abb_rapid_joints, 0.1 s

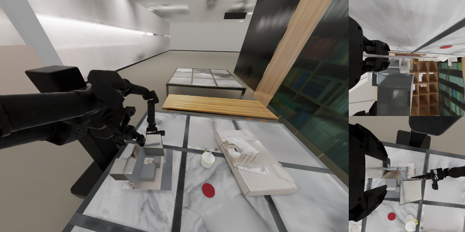R joints 21 -128 -54 -149 -93 57 31, 236 -141 362, -2 17 -99, 99 12 1, 82. L joints 141 123 78 -106 123 -3 -35, 261 -3 120, 31 -95 -9, 1 -10 100, 7. Camera 524 -476 856, -13 80 -59, 99 17 1
T_ROB_R: MoveAbsJ [21.2,-128.1,-54.5,-149.0,-93.0,56.7,30.8], vmax, fine, tool0;
T_ROB_R: g_MoveTo 82.4;
T_ROB_L: MoveAbsJ [140.7,122.8,77.9,-105.8,122.8,-3.1,-35.2], vmax, fine, tool0;
T_ROB_L: g_MoveTo 6.9;

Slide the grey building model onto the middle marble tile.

T_ROB_R: MoveAbsJ [21.1,-128.3,-54.8,-148.8,-92.6,56.5,31.6], vmax, fine, tool0;
T_ROB_L: MoveAbsJ [141.6,123.7,78.0,-105.5,122.6,-4.5,-36.1], vmax, fine, tool0;
T_ROB_L: g_MoveTo 0.0;
